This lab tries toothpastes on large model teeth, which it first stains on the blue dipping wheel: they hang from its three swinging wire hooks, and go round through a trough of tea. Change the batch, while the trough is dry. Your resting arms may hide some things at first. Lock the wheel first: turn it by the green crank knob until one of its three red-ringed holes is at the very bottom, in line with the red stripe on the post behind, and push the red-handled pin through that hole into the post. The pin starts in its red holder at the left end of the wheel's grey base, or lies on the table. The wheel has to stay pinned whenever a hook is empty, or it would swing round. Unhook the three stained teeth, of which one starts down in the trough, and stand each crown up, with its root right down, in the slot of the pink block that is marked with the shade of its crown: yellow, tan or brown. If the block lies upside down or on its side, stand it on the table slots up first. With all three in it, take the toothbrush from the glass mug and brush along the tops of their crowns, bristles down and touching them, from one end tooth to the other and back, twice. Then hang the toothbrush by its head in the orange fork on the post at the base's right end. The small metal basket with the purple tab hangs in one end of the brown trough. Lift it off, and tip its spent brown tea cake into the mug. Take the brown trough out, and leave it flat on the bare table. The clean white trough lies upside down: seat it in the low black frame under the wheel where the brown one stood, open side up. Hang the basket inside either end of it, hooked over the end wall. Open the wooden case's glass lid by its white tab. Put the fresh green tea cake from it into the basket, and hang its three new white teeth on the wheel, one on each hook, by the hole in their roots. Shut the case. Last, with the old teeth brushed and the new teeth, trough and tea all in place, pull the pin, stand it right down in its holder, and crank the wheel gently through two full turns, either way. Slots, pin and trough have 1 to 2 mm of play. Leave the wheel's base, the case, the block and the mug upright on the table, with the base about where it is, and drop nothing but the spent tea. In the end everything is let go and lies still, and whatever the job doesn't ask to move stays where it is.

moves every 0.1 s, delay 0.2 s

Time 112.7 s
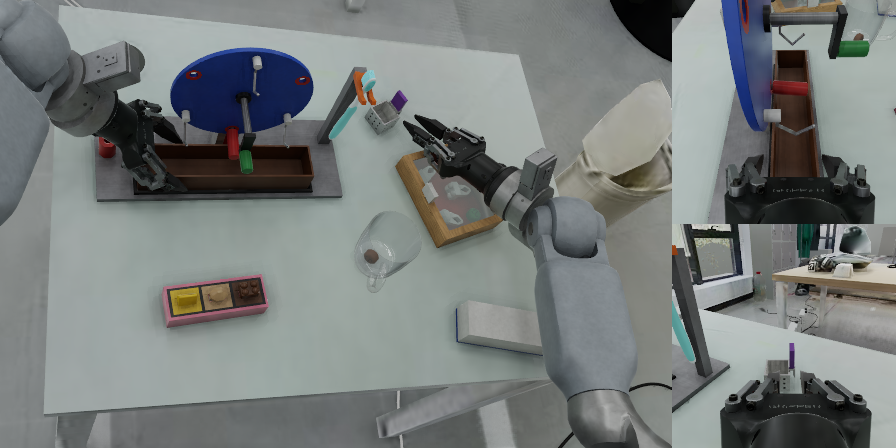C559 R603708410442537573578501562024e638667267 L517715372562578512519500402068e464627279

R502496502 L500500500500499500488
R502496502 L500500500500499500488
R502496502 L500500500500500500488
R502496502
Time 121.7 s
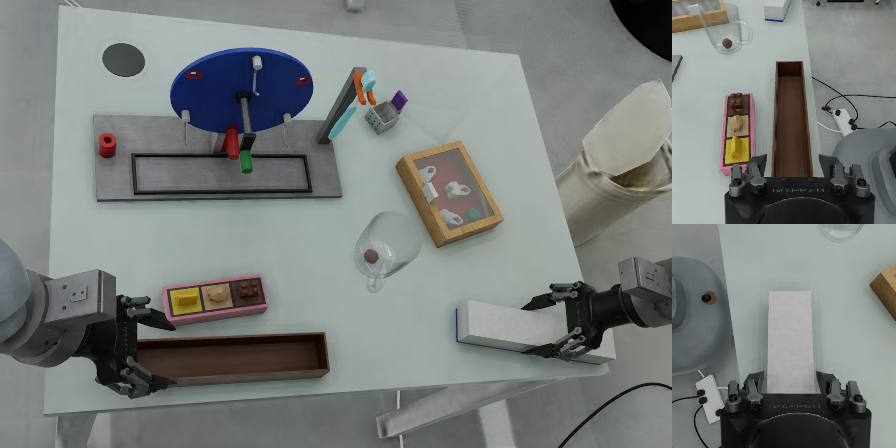C559 R646715331467594502505499600052e694621245 L521708304562578509514500401064e423620228

R500500500500500500487
R500500500500500500487
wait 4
R500488500 L506494503498498493508
R500476500 L512488506496496487508
R498466502500500501490 L516483511493494480506
R495463502 L522478512490493475500
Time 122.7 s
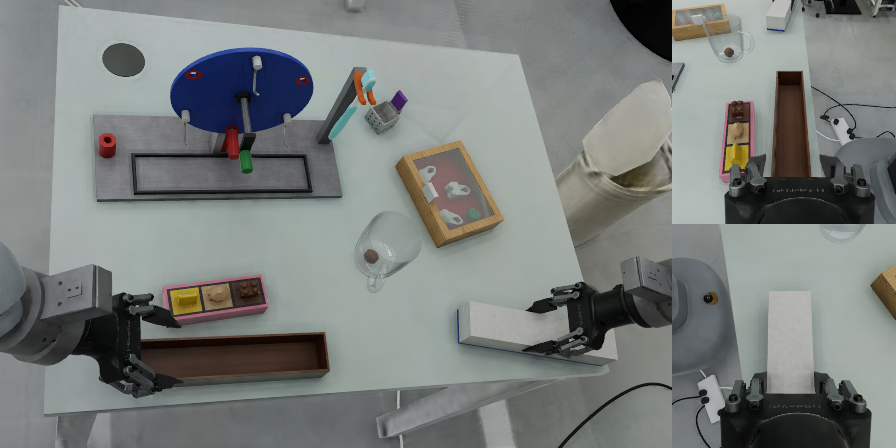C559 R647712331467594502506500600052e694620244 L524704305569572509517496402070e424621228

R478467504498503512490 L520478515490491473500
R461470505495506523490 L521478516490491473500
R456474506493509527490 L521479515489491473500
R454474506492509529490e495512505 L522477515489491472500
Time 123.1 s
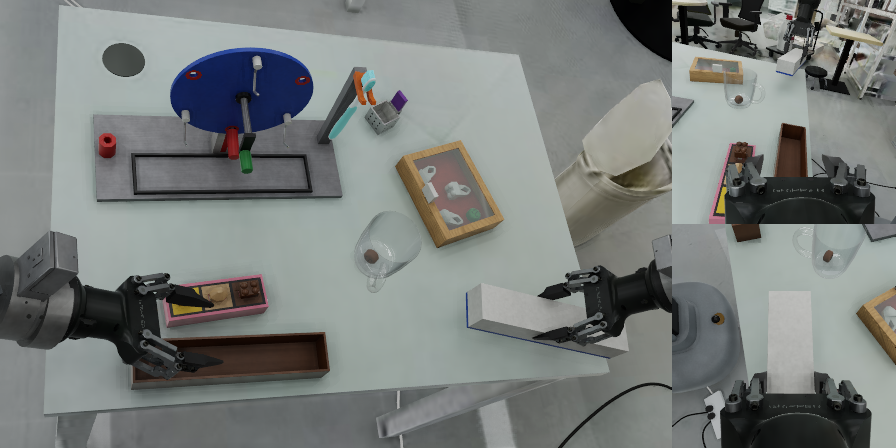C559 R640699331456590500508504600052e695617244 L533693309589545509521477405072e426627228

R453473505492509529490e495513504 L522478514490491472500e520535499
R455475505492509528490 L523478514490492472500e523538497
R453474505492509529490 L522478514490492473500
R453475505492509529490 L521479514490492474500
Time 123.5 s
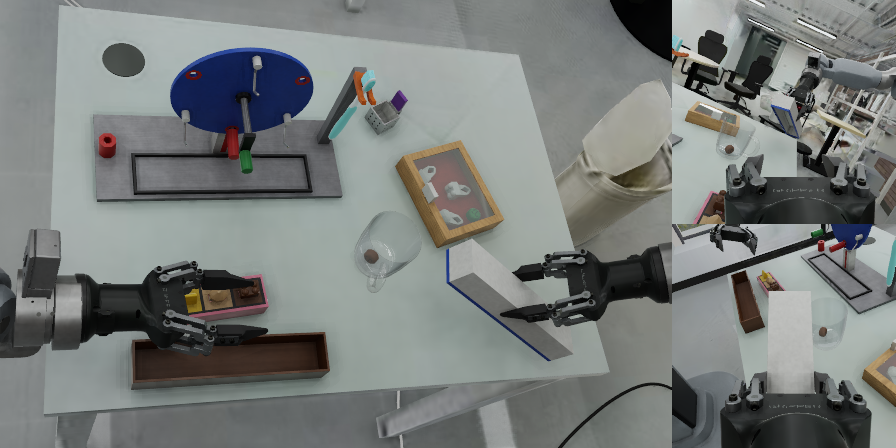C559 R621688333423564499516520597052e693623246 L543681315598507516518455412072e432639229

R452474505493509529490 L517484510492494480500
R452474503492508530490 L513490506494496485500
R451473503492508530490e481533493 L505495504497497493500
R451473504492509530490e478536492 L502501501
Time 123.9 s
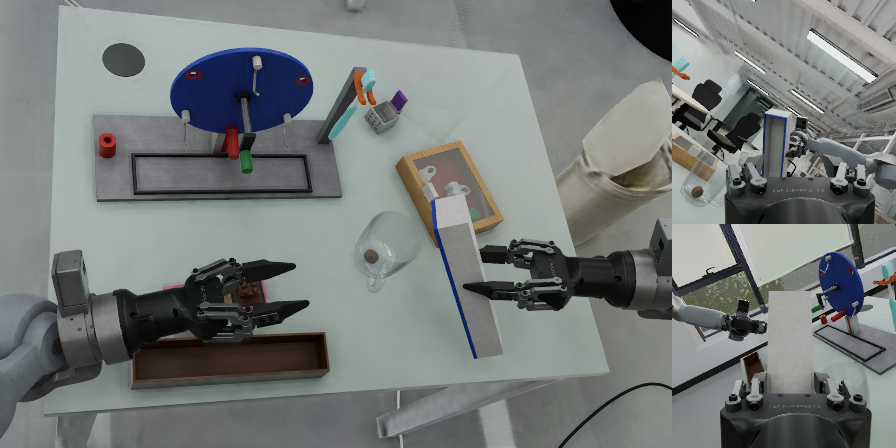C559 R599676335402521506514540591052e687637244 L551670321593475527507440421072e441651229

R451473501492508529490
R449473500492507530490
R451471502493508530490
R453471502493508529490
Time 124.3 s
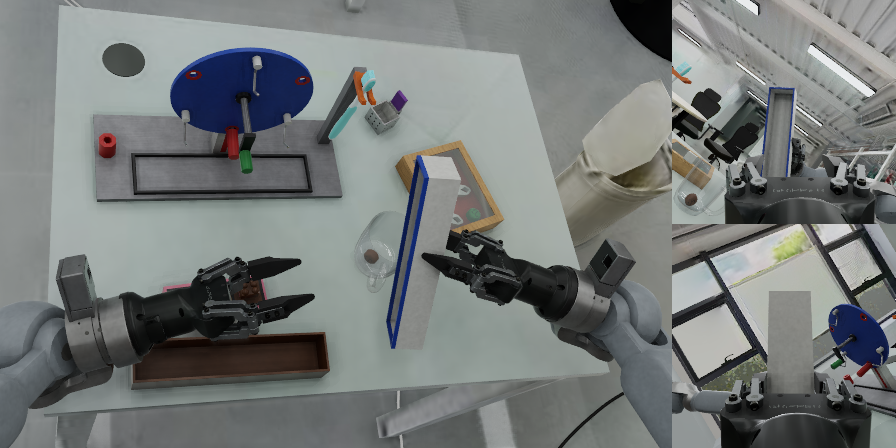C559 R579666337404481519506555584052e676652240 L552670321592474529507439421072e443652228

R463477500495506523490
R472482500496504517490
R486490500498502509490
R494495498500500503490
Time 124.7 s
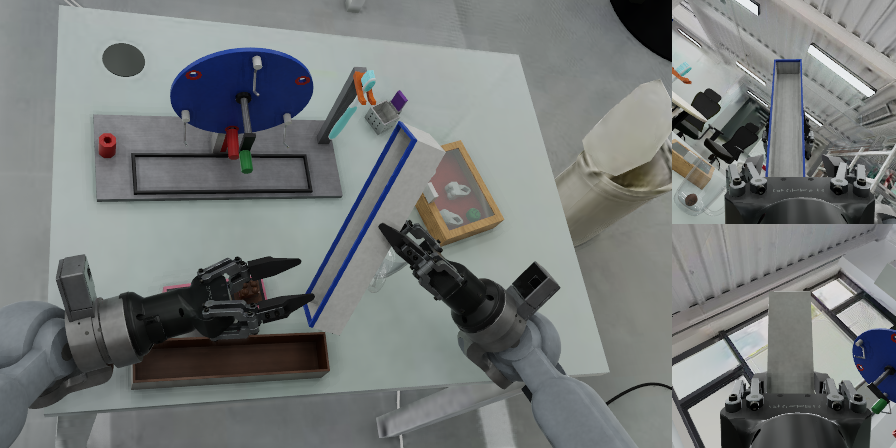C559 R564658338416455530496561579052e663665236 L552670321592474529507439421072e443652228

hold
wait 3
L506499502
L510498504
L512497504
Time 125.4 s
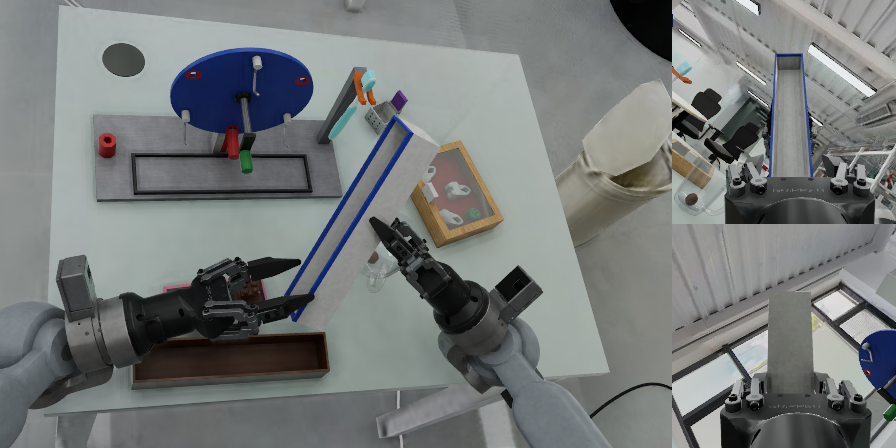C559 R562657338418451531493562578052e659668235 L552671322592474529508439421072e443653229

L509498503500501499500
L507498501
L507499501
L508498502
